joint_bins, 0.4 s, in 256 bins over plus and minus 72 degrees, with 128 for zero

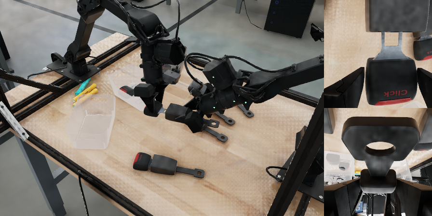R joints 13 74 37 -1 0 0, -84 -99 132, -17 77 -62, -97 -22 0, 50. L joints -7 123 113 -64 10 -23, -100 -11 132, -21 -24 -95, -95 -20 25, 52. Camera -647 -421 705, 62 44 -65, 58 -82 0

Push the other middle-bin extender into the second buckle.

128 128 128 128 128 128 28 129 132 134 126 128 129 35
